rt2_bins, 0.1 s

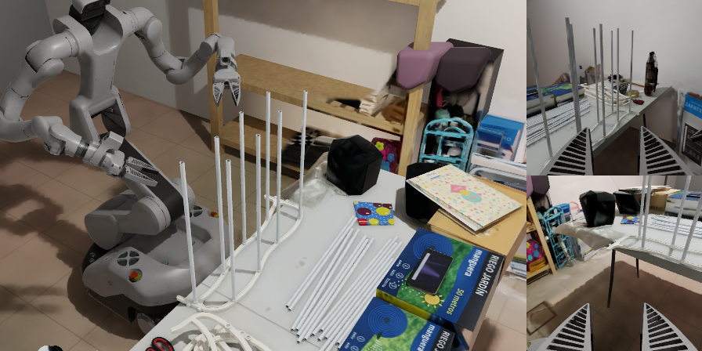R 276 -190 137, 65 57 -50, 66 -76 0, 58. L 350 128 317, 63 -75 -21, -77 -64 0, 57. Base. Camera 1535 -1262 1246, -49 66 -56, 80 59 0

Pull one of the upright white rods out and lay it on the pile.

0 128 128 128 128 128 128 133 128 128 128 128 128 128 133 132 128 128
